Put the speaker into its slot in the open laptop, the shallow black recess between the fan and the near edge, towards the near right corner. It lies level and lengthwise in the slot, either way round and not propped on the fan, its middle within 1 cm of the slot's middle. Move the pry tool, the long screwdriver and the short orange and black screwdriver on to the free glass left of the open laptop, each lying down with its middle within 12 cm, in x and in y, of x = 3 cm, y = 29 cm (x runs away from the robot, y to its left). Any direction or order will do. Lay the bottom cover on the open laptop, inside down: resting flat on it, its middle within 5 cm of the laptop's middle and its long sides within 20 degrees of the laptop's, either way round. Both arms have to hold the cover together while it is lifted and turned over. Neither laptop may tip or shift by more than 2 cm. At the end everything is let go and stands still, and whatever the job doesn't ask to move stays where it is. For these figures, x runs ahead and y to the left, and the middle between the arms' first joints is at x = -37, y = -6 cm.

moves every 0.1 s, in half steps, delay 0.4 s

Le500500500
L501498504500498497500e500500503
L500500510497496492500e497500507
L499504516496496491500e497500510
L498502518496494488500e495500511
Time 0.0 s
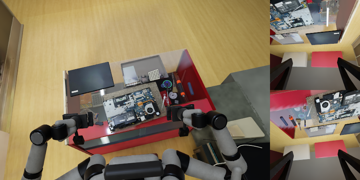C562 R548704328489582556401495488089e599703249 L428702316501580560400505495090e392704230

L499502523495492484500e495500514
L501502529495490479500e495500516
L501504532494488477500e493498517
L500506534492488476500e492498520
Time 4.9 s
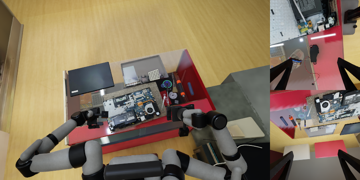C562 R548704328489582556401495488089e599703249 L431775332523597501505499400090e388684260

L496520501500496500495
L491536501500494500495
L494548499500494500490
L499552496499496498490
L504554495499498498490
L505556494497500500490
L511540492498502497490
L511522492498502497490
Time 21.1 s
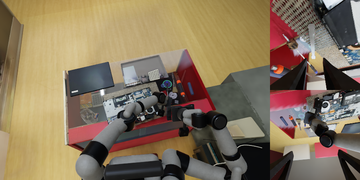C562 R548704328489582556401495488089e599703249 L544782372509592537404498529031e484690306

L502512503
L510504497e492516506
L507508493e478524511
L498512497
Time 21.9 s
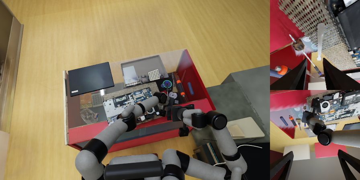C562 R548704328489582556401495488089e599703249 L547784372512592537405500530031e484695307

L498498504
L498500504
L500500503
L498502501500500500495e486512505
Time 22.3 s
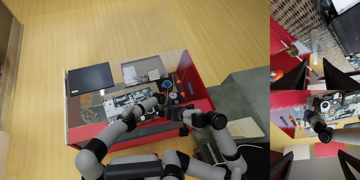C562 R548704328489582556401495488089e599703249 L545787372510593536404499530031e484696307

L502500499499500498495e485512506
L497502502500498500490
L492504503500498503490
L494502502500498503490
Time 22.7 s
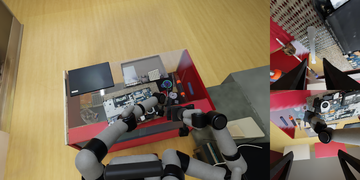C562 R548704328489582556401495488089e599703249 L545786373510592537404499530030e485696307

L497500500501500502492
L502498499500500500493
L499496506502500499495
L498498504
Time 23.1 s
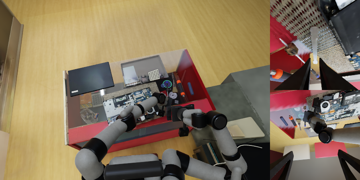C562 R548704328489582556401495488089e599703249 L545787373511592537404499529015e483697307

hold
hold
L503496500
L503470500
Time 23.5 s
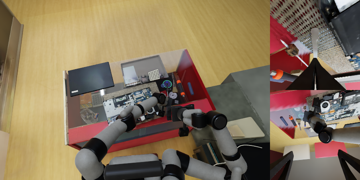C562 R548704328489582556401495488089e599703249 L545787373511592537404499529000e483697307

L500444503
L494428509
L490430510
L487462507
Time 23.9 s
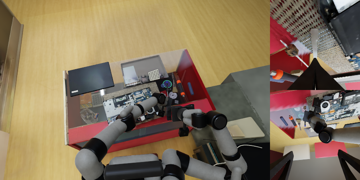C562 R548704328489582556401495488089e599703249 L545787373511592537404499530000e483697307

L491488504e486502505
L493504500e491510501
L495506496
L496506495
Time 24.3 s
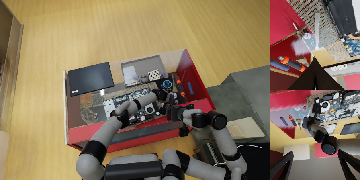C562 R548704328489582556401495488089e599703249 L547773373512592537405500530000e476692310

L496506495
L498504497
hold
hold
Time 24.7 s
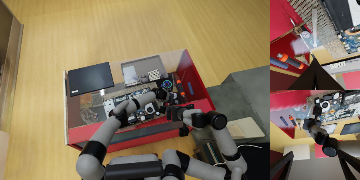C562 R548704328489582556401495488089e599703249 L546772374511592538404500529000e475692310

hold
hold
L500506500500500500511
L500510500500498500511
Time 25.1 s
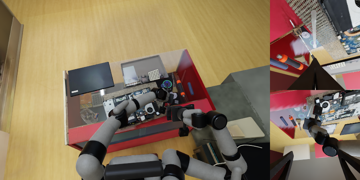C562 R548704328489582556401495488089e599703249 L545772373511592537404499529000e474692310

L502512499500498500507
L500514500
L501512502
L501512502
L502510503
L506512501499500498511
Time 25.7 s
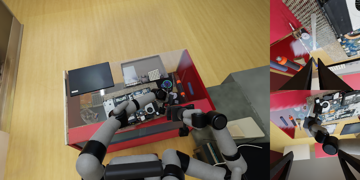C562 R548704328489582556401495488089e599703249 L545774373511593536404499529010e474693310

L506512501499500498511
L506510498499500498506e502512499
L506510498e499514498
L505512496
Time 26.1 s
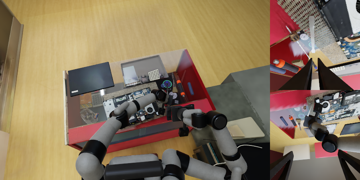C562 R548704328489582556401495488089e599703249 L544776373509592537404498529010e475694310

L502514499
L503510500
L504510499498500497511
L506510498499500496511
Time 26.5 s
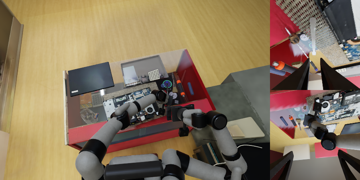C562 R548704328489582556401495488089e599703249 L545779373509593537404498529021e477696310

L504510499500500497507
L504512499
L503512500
L504512499
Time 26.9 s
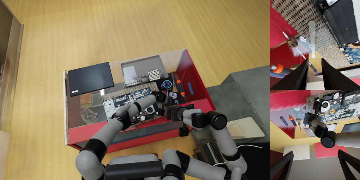C562 R548704328489582556401495488089e599703249 L544782373509593536404498528028e478697309

L506510501
L506510501e503516498
L506510501e502518499
L505512496
